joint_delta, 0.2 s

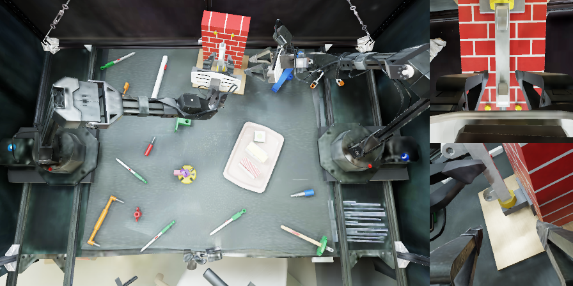R joints -61 10 46 -66 -47 57, 283 -137 109, 21 89 -41, 86 -37 -35, 53. L joints 11 36 -5 84 63 63, 295 -45 145, 93 -17 -31, 18 98 1, 35. Camera -165 -10 877, 23 -1 -97, -1 -100 1

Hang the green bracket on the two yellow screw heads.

R500500500500500500499 L474481522486525494501
